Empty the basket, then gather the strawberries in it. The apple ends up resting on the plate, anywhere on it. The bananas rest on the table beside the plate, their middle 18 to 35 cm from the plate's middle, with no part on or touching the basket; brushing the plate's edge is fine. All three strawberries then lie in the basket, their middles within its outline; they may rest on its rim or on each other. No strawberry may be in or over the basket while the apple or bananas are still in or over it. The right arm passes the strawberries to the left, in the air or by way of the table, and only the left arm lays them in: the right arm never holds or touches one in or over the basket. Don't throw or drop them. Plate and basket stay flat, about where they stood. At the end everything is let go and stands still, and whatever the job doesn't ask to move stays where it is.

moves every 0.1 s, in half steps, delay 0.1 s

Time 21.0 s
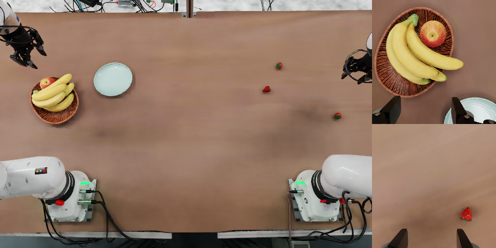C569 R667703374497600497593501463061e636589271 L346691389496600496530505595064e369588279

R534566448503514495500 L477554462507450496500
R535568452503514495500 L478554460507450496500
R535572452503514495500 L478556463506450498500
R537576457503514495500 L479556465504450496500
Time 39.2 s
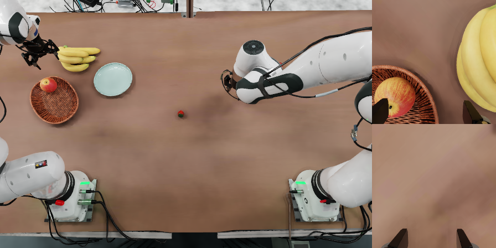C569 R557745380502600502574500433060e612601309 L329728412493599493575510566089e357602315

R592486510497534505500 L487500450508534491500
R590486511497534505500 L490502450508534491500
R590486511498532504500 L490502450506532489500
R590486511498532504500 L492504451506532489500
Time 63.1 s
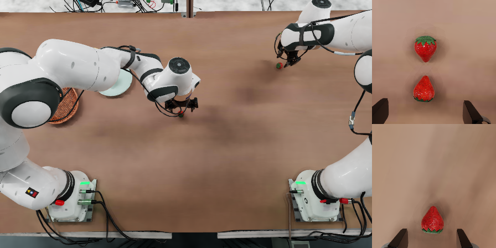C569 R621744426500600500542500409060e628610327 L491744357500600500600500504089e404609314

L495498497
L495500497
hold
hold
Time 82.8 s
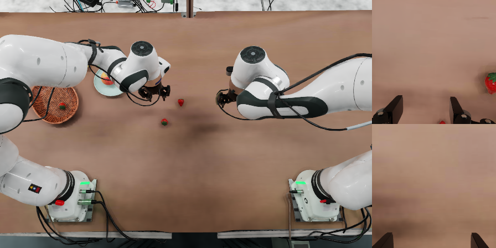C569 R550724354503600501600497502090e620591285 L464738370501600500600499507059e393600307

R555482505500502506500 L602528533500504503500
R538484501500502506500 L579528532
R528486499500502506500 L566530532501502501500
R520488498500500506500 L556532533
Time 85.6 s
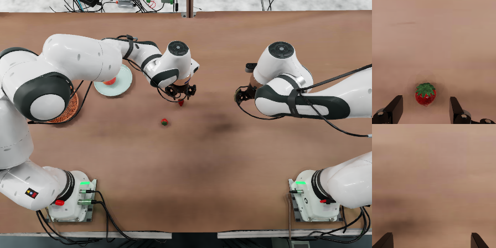C569 R565721355500600501600500501090e627589276 L490744375501600500600499502059e406614319

L495496497
L495500497
L495502494
L496504496
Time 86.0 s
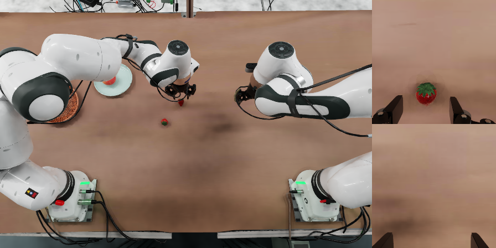C569 R565721355500600501600500501090e627589276 L490743375500600500600500502059e406613319

L497502497
hold
hold
hold
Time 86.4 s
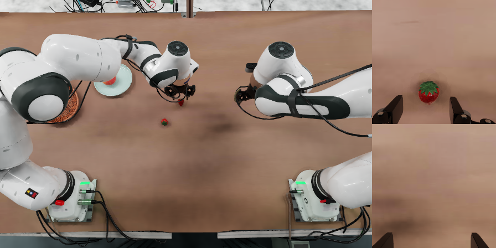C569 R565721355500600501600500501090e627589276 L489744375500600500600500502059e406613318

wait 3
L503518500
L503532503
L503542503
L504546504
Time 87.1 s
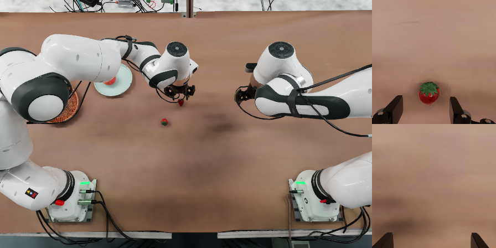C569 R565721355500600501600500501090e627589276 L489745375500600500600500502059e406613319

L508538506
L510536505
L511534506
L511532506
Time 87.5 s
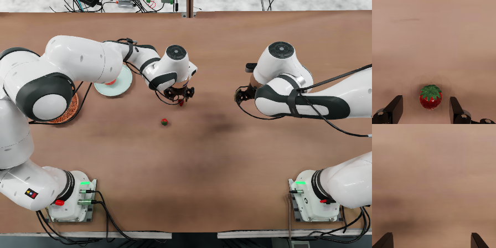C569 R565721355500600501600500501090e627589276 L488749374500600500600500502059e407614319

L511534506
L511534506
L511534506
L512528508
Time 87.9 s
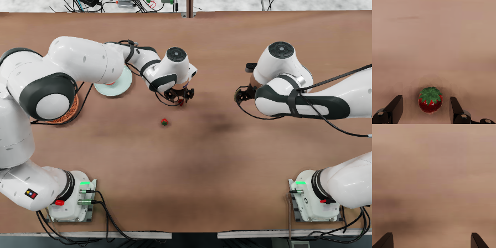C569 R565721355500600501600500501090e627589276 L488751374500600500600500502059e408616320

L512522508
L512518508
L511514509
L512514511
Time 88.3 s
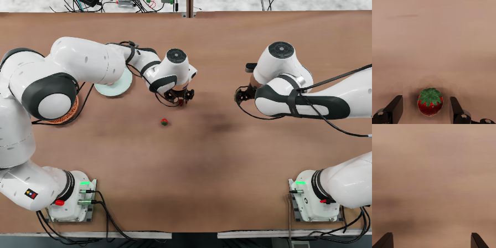C569 R565721355500600501600500501090e627589276 L488753374500600500600500502059e408616321

L511514509
L512512508
L511508506
L507502505
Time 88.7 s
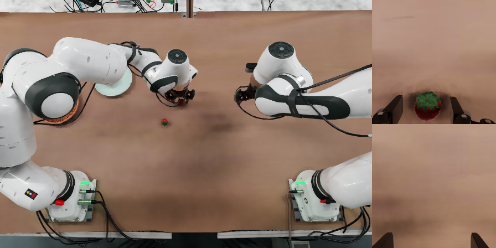C569 R565721355500600501600500501090e627589276 L489754375500600500600500502059e409618322

hold
L497496500
L496494498
L495496497
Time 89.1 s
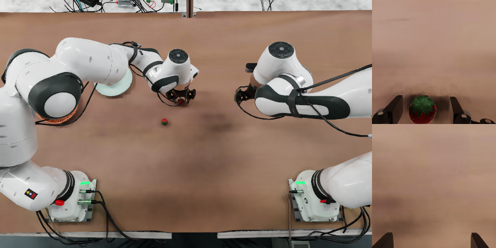C569 R565721355500600500600500501090e627589276 L490755375501600500600499502059e409619322

L495496497
L495496497
L495496497
L495496497
L495496497
L495496497
L496496498
L497496497
L497496497
L497496497
L497498497
L497500497
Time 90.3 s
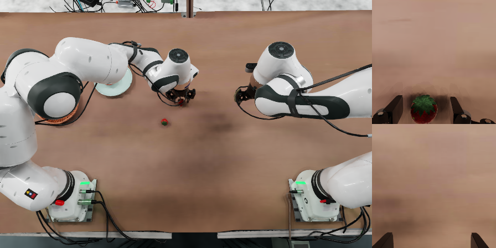C569 R565721355500600500600500501090e627589276 L490754376500600500600500502059e409619322

L499502496
L499502496
hold
hold
hold
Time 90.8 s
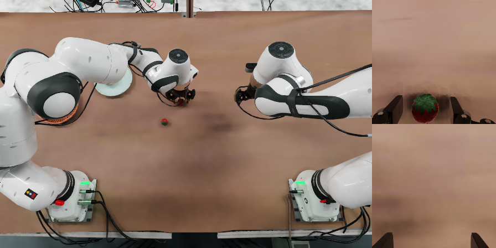C569 R565721355500600500600500501090e627589276 L489755375500600500600500502059e409618322

hold
L501500501500502500460
L501500501500502500460
L500500500500502500460
L501500499500502500460
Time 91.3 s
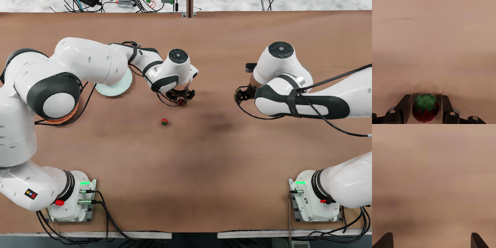C569 R565721355500600500600500501090e627589276 L489754375500600500600500502040e409618322

L501500499500502500471
L500500500500502500472
L500500500500500500472
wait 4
L499476501
L496450501
L482428500
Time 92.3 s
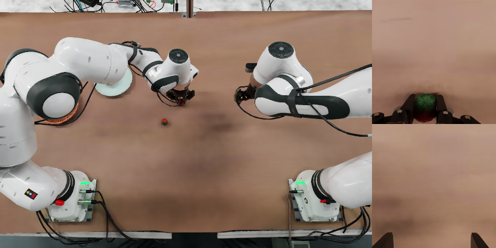C569 R565721355500600500600500501090e627589276 L489754375500600500600500502028e409617322

L466414498497496500490
L441422494496494498490
L423436491496492498490
L407460489493494498490
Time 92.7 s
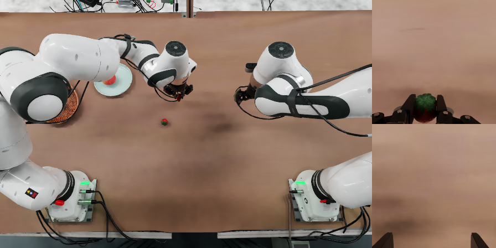C569 R565721355500600500600500501090e627589276 L485743377499600502600501503028e405612318

L402476486493494498490
L403488487495492497490
L407494489496492496490
L411496491496492493490
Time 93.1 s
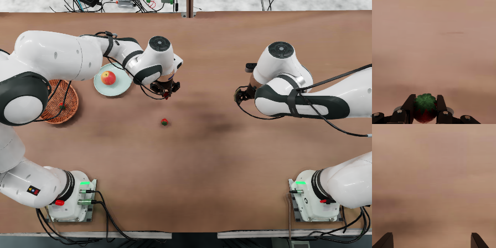C569 R565721355500600500600500501090e627589276 L470739377497600501600503507028e397605313

L413496492496492493490
L411494493498492494490
L411492496499492493490
L412492498499494493490
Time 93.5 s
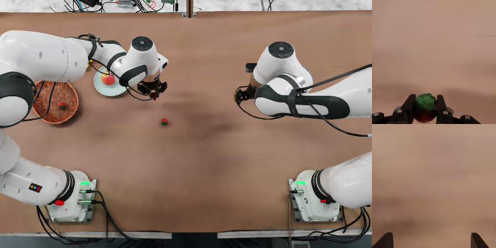C569 R565721355500600500600500501090e627589276 L456740376497600500599503511028e392601309

L411492499500494494490
L409490500500492494490
L411490502500492494490
L411490502500492494490
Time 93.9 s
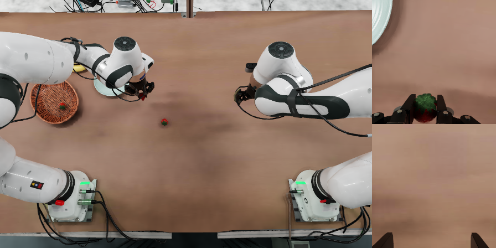C569 R565721355500600500600500501090e627589276 L442740376498600499599503514028e387597305

L411490502500492494490
L412490503502492493490
L412490503502492493490
L410490505503492495490
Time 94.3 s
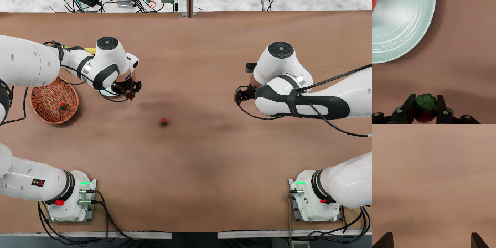C569 R565721355500600500600500501090e627589276 L427740376498600499598502518028e383595301

L410490505503492495490
L412490506503492495490
L413490505502492493490
L413488508503492495490
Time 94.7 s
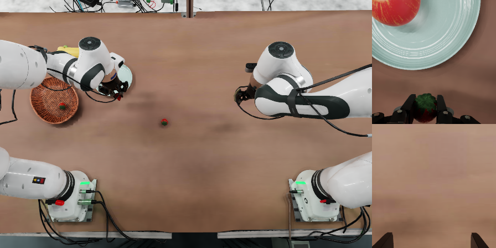C569 R565721355500600500600500501090e627589276 L413740376498600499598502521028e380593298

L413488508503492495490
L413488508503492495490
L413490508503492495490
L412490509503494495490
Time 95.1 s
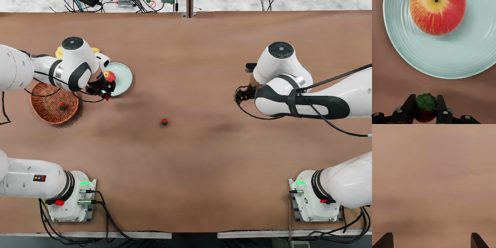C569 R565721355500600500600500501090e627589276 L399740376498600498597502525028e377592295

L412490509503494495490
L413490511503492495490
L413490511503492495490
L411490512504492496490
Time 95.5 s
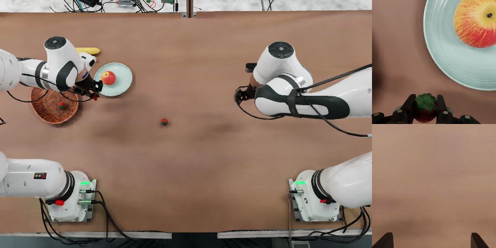C569 R565721355500600500600500501090e627589276 L384740376498600498596502528028e374591293

L411490512504492496490
L411490512504492496490
L410490510504492496490
L409490512504494496490
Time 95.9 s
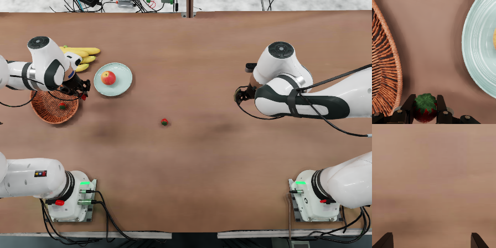C569 R565721355500600500600500501090e627589276 L370740376498600498595502532028e371591293

L409492512504494496490
L407492513504494496490
L407492516504492496490
L407492519504492496490
